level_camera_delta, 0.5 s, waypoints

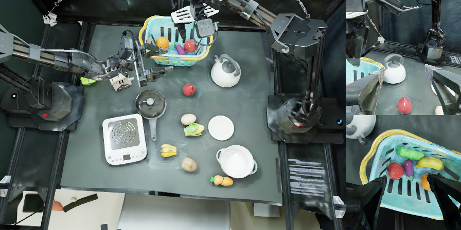R 73 706 529, 2 99 -13, -95 -2 -30, 59. L -24 660 396, 98 1 21, 21 -13 -97, 59. Camera 899, 1 95 30, 100 -1 0

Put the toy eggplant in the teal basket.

done
